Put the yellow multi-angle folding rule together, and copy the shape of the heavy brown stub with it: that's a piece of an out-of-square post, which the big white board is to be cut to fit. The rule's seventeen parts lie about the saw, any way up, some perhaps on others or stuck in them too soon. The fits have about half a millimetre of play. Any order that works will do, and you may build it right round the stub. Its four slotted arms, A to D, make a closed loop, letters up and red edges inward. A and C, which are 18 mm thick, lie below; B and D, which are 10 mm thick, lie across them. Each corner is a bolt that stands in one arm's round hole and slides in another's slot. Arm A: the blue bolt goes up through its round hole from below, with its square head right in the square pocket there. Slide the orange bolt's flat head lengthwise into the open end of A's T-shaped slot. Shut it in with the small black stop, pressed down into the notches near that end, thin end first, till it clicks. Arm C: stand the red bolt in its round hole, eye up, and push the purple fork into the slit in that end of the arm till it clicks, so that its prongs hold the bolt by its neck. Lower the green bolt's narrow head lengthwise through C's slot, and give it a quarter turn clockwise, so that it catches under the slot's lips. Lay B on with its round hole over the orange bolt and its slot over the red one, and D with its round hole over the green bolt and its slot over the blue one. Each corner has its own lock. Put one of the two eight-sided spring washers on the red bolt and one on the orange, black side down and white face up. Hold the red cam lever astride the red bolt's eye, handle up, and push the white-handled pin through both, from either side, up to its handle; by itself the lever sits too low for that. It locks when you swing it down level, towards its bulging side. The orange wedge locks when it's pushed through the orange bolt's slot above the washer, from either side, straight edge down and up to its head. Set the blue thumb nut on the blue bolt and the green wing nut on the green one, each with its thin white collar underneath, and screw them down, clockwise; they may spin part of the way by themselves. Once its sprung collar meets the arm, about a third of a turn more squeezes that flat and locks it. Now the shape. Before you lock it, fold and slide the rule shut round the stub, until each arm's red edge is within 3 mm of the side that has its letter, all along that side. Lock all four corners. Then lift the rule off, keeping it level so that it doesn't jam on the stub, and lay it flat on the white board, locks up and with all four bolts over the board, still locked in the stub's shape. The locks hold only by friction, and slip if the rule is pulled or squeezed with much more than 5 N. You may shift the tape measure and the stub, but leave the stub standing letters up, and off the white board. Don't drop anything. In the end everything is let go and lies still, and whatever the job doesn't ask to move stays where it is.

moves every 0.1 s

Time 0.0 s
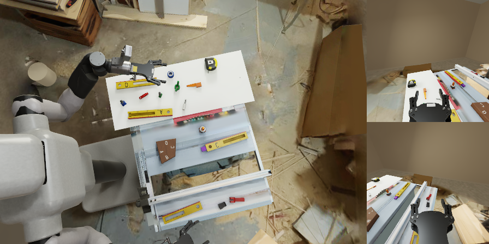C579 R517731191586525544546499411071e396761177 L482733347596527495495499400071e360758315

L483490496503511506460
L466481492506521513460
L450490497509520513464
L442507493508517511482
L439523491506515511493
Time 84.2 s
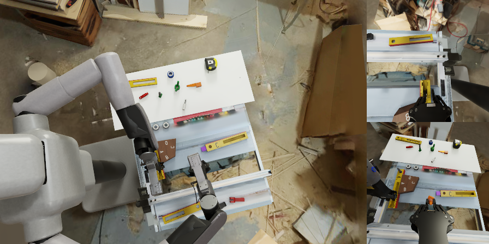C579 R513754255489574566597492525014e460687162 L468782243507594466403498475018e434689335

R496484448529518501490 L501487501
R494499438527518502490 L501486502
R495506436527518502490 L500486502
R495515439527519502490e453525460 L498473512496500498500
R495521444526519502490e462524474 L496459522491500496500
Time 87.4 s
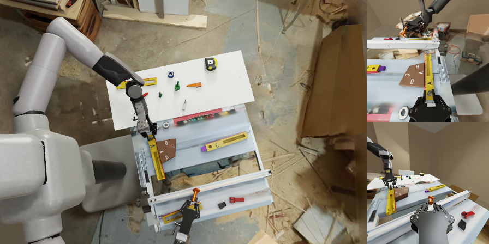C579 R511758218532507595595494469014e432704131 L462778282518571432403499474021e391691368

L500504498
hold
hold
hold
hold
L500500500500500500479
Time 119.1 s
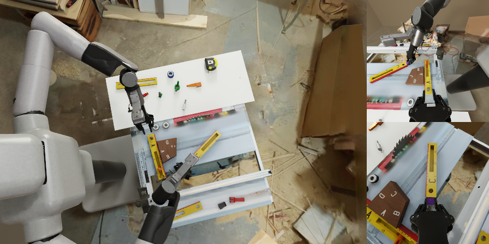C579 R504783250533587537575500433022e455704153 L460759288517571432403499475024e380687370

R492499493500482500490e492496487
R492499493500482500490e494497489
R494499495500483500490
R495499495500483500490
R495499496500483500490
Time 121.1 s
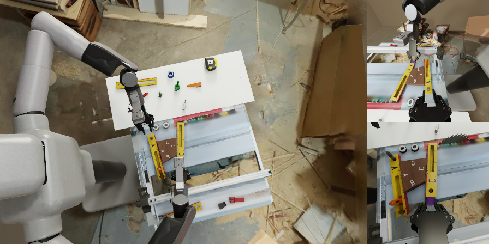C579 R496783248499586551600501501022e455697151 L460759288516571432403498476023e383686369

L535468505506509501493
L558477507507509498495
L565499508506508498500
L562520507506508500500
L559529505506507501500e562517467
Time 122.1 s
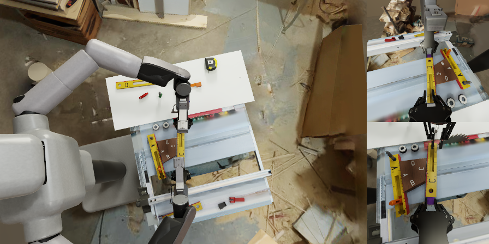C579 R496783248499586551600500501022e455697151 L499774289500582443400500501018e425693347

L500505500
hold
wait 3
L500506499
L501511497
L500514496
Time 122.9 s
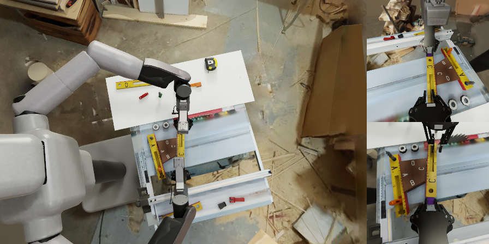C579 R496783248499586551600500501022e455697151 L500777288500582443400501501018e426694346

L500512496
L500510497
L500508498
L499508498
L499507498
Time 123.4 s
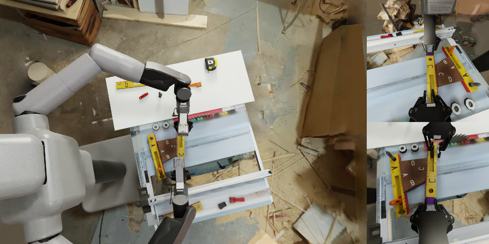C579 R496783248499586551600500501022e455697151 L500781287500582443400500501018e427697344

L500507498
L500506498
L500504499
Le502496498
Le502495498
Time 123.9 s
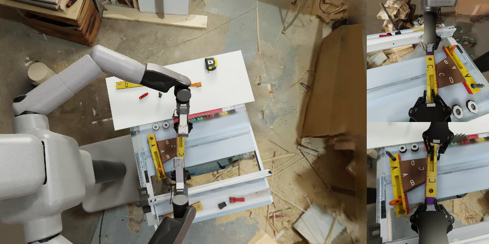C579 R496783248499586551600501501022e455697151 L500784286499582442400500501018e427697344

hold
hold
hold
L500499500500499501482
L500499500500499501482
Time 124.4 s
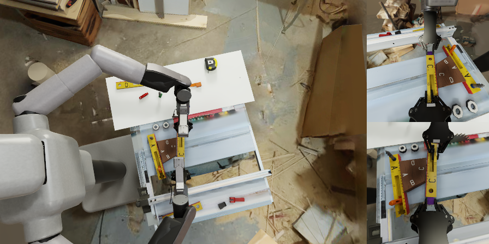C579 R496783248499586551600501501022e455697151 L500783286499582443400500501011e428696343

L500500500500500500491
L500500500500500500490
L500500500500500500490
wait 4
R500500499 L501500501
R500501497 L501500503
R500501495499500500490 L501500504
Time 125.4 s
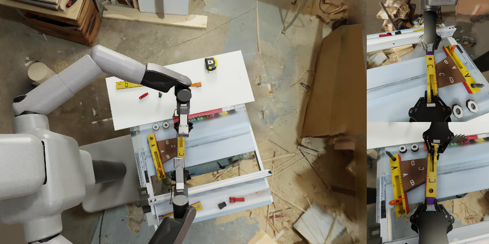C579 R496783247499586551600500501022e454697151 L500783286499582442400500501011e428696343

R501502493 L500501504501499500490
R501502492 L501501504
R501502492 L501501505
R501501493 L501500504
R500500494 L500500501
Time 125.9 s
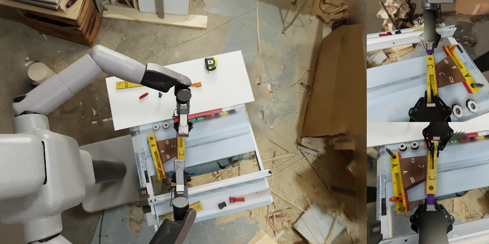C579 R496783245499586550600501501022e454696150 L500784287499582443400500501011e428696343

R500500494 L500500500
R499500494 L500500500
R500500494
R500500493
R500500495 Le502495498
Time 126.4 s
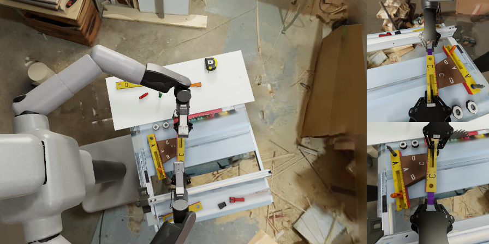C579 R496783243499586550600501501022e453696149 L499783286499582443400500500011e428696343

R500500497 Le502495498
hold
hold
hold
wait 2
L500500500499500500514
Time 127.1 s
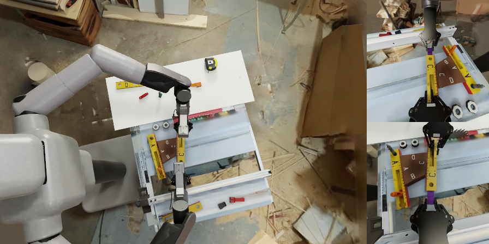C579 R496783242499587550600500501022e452696148 L500783286500582443400500500011e428695343

L500500500499500500507
hold
L499499498
L499499498
hold
hold
L499499498
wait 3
L500497500
L500494501
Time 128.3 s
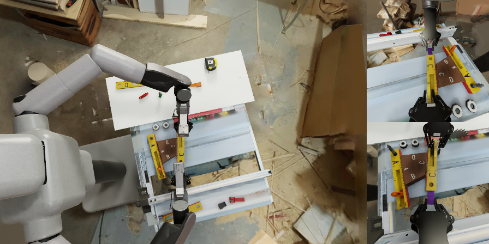C579 R496783242499587550600501501022e452696148 L500783287499582443400500500018e428695343

L500490503
L500488503
L501488503
L501488503
L495480509508508497500
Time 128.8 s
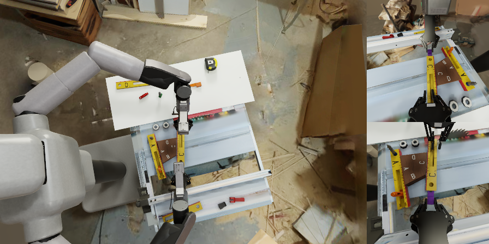C579 R496783242499587550600501501022e452696148 L499778289499583444400500503018e426691345

L489473514515515494500
L476469523518519491500
L463471532519520491500
L455477537518519492500
L453481536517518493500
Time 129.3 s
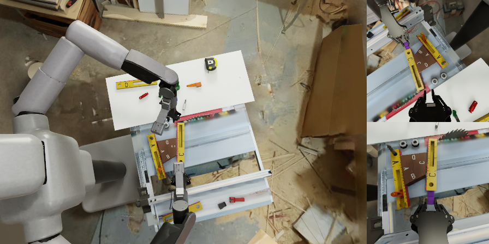C579 R496783242499587550600501501022e452696148 L486766302498596471406508533018e417675353

L450487537516516494500
L450489536515516493500
L449494537515516493500
L449498536515517494500
L450505534517519493500
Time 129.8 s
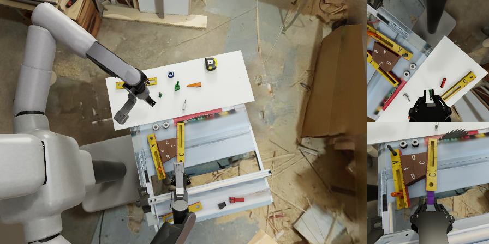C579 R496783242499587550600501501022e452696148 L459763325508600504424503565018e391670365

L452510532518520492500e441529518
L463520523518520493500e456534513
L475528514517520493500
L485527504509512497500
L490524498501503501500
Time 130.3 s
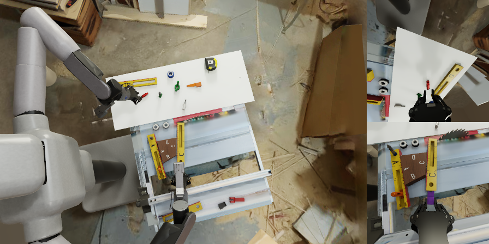C579 R496783242499587550600501501022e452696148 L447773335524594526446491584018e375680370

L499512501e502509501
L499505500e499509501
hold
hold
hold
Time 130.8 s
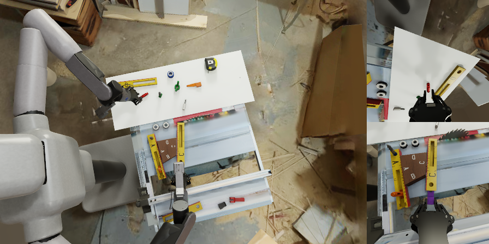C579 R496783242499587550600501501022e452696148 L447775335524594526446491584018e376682370

hold
L501504502497499498504
L502508502495499497500
L500511503496498498500
L499511502e497508501
L499510501
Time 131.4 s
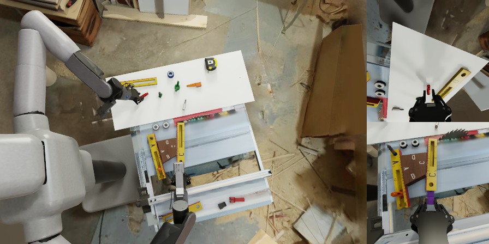C579 R496783242499587550600501501022e452696148 L448778336527594522445497583021e372685371

L500509500
L500505500
L501505500
L501507500
L500508500
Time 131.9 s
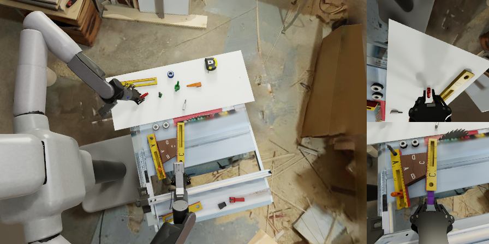C579 R496783242499587550600501501022e452696148 L448782337527594522444497583021e374686371

L499505500e500505500
L499502500e499505500
hold
hold
hold
hold
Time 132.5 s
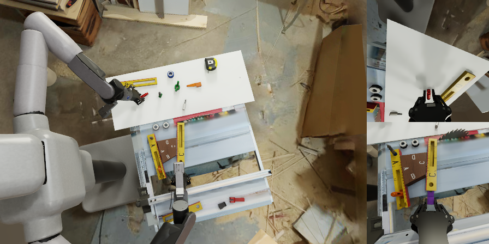C579 R496783242499587550600501501022e452696148 L448783337527594521444497583021e373687371

L500500500500501500479
L500500500500500500479
L501500499500500500489
L501500499500500500489
L500500500500500500489
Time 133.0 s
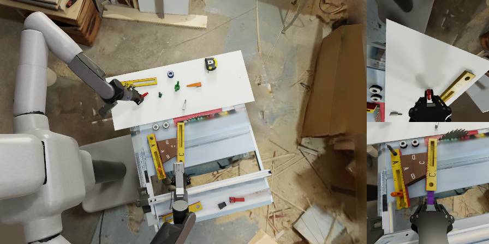C579 R496783242499587550600501501022e452696148 L448783337527594522445497583012e373687371

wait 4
L500496499
L500492499
L502490499
L502490499
L505482492490495505490
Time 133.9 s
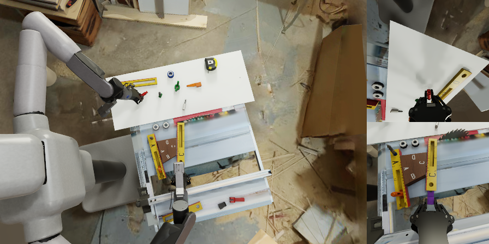C579 R496783242499587550600501501022e452696148 L447779335523595519444498582012e374686370

L508474484480490511490
L527467475477487510490
L534469463476486511490
L538474454478488511490
L539479451480490510490
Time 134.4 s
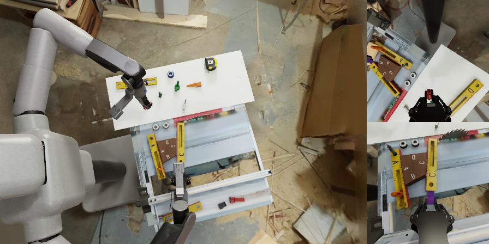C579 R496783242499587550600501501022e452696148 L458766316500598479425514565012e389681368

L538485447481490510490
L538488447482490510490
L537491446482491510490
L537494445482491509490
L537497444481490510490
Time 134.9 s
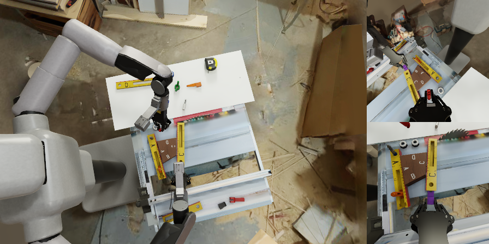C579 R496783242499587550600501501022e452696148 L476759287490583445412518544012e412684357

L536499444481490511490
L536503444479489512490
L536506443477488513490
L530513452477487513490
L524517459476488513490
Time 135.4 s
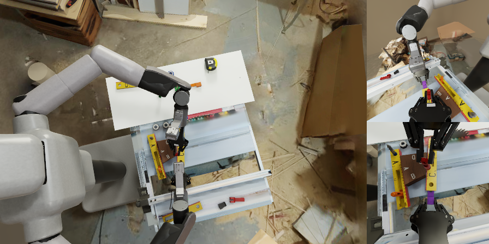C579 R496783242499587550600501501022e452696148 L492759262489556418403511521012e427698344

L515521475479489512490
L507522485482491511490
L503519495490495506490
L501518498498498502490
L501508498
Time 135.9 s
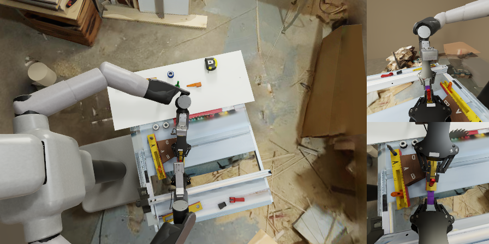C579 R496783242499587550600501501022e452696148 L496769255494533406400500507012e428714335

L500503498
hold
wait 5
L500504500
L500508500
L499509500
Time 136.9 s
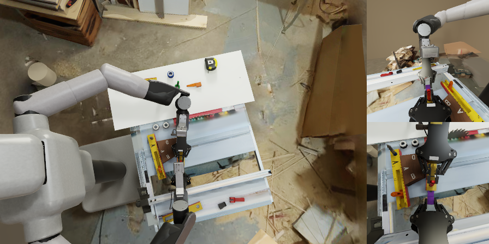C579 R496783242499587550600501501022e452696148 L496771254494533406400500506012e429715334

L499508500
L500507500
L500508500
L500507500
L500507500
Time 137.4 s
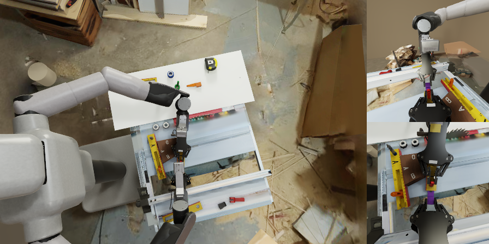C579 R496783242499587550600501501022e452696148 L496775254494533406400500506012e429717332

L500504500
hold
hold
hold
L499501500500500500514
L499501500500500500513
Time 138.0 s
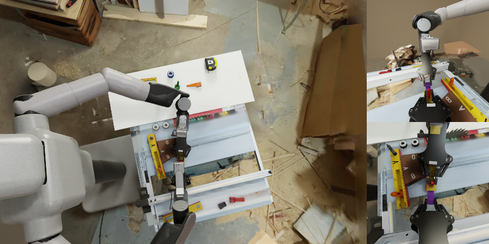C579 R496783242499587550600501501022e452696148 L496775254494533406400500506017e429717331

L500500500500500500510
hold
hold
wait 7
L500499504
L500498507
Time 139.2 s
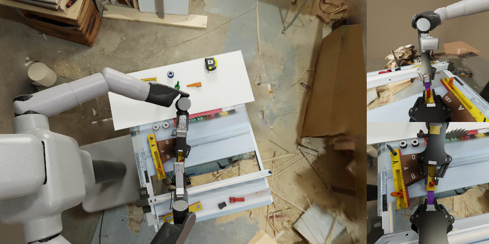C579 R496783242499587550600501501022e452696148 L496775255493533406400500507023e429717332

L501496512
L502494515
L504483531511499499500
L505472544521498499500
L508467558525497498500
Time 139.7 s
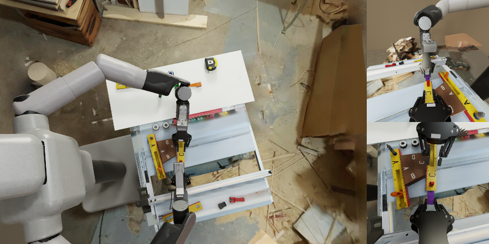C579 R496783242499587550600501501022e452696148 L497768270495551414400499505023e427706341

L506476563526498499500
L506502554529497499500
L506523542532497499500
L500526516519499500500
L500518499505500500500
